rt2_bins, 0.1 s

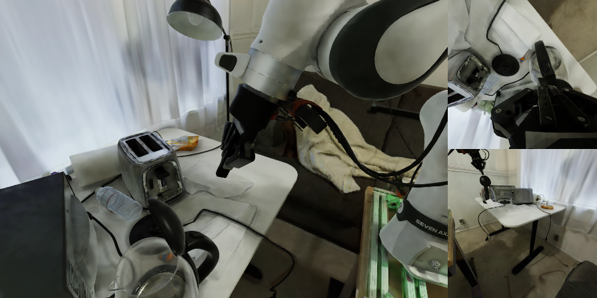R 402 270 300, 29 24 -93, -67 75 -1, 0. Camera 223 560 552, 45 -73 -51, -85 -52 0

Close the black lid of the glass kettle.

0 130 138 124 127 129 132 255
